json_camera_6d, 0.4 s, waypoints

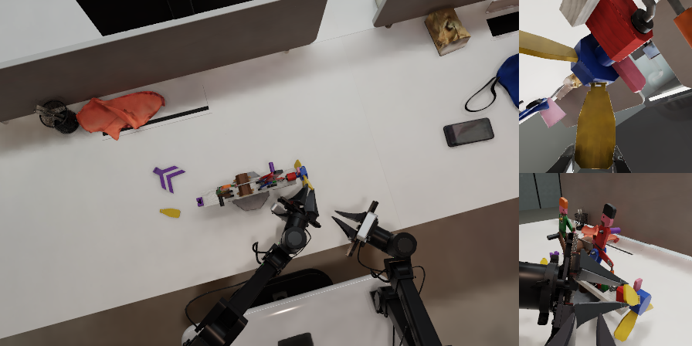R 219 120 1144, -87 -47 13, 48 -86 14, 16. L 146 51 1211, 35 -86 37, -68 -51 -53, 27. Camera 1353, 0 -16 -99
{"right": {"position": [0.219, 0.120, 1.144], "rotation": [-0.048, -0.189, -0.981, 0.482, -0.864, 0.143], "gripper": 0.016}, "left": {"position": [0.146, 0.051, 1.211], "rotation": [-0.642, 0.071, 0.764, -0.682, -0.509, -0.526], "gripper": 0.027}}

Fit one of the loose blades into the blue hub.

{"right": {"position": [0.219, 0.120, 1.144], "rotation": [-0.049, -0.189, -0.981, 0.482, -0.864, 0.143], "gripper": 0.017}, "left": {"position": [0.145, 0.047, 1.214], "rotation": [-0.627, 0.099, 0.773, -0.698, -0.512, -0.501], "gripper": 0.000}}
